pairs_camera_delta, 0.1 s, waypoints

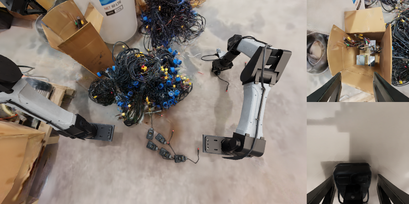R 463 -234 781, 4 27 96, 99 -10 -1, 62. L -420 -353 385, 19 -30 94, 68 73 9, 50. Camera 738, -4 -23 -97

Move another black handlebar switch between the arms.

R: position x=-4 y=-3 z=+1 rotation rx=+0.7 ry=+0.1 rz=-0.2 grip=-4 | L: position x=+0 y=+0 z=+1 rotation rx=-0.7 ry=-0.3 rz=+0.0 grip=+1
